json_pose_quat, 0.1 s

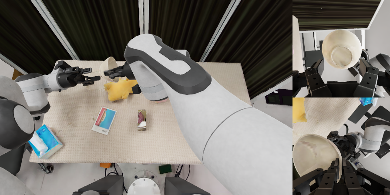R 537 162 314, 16 84 -51, -67 48 57, 5. L 562 247 251, 11 -96 24, -3 24 97, 65. Camera 220 7 871, 36 0 -93, 3 -100 1
{"right": {"position": [0.537, 0.162, 0.314], "rotation": [0.244, -0.280, 0.824, 0.429], "gripper": 0.005}, "left": {"position": [0.562, 0.247, 0.251], "rotation": [0.788, 0.614, 0.033, 0.044], "gripper": 0.065}}

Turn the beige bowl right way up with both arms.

{"right": {"position": [0.538, 0.162, 0.314], "gripper": 0.000}, "left": {"position": [0.547, 0.295, 0.264], "rotation": [0.782, 0.620, 0.039, 0.049]}}
